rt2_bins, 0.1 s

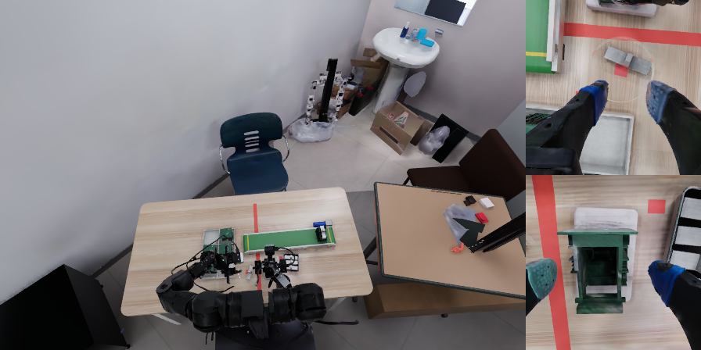R 247 -54 54, 35 -1 -94, -2 -100 1, 75. L 236 90 107, 4 -61 -79, -100 -6 0, 31. Camera -148 -29 1396, 57 -1 -82, -7 -100 -3

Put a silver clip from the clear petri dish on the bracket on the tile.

0 126 129 137 128 126 132 48 128 128 128 128 128 128 172
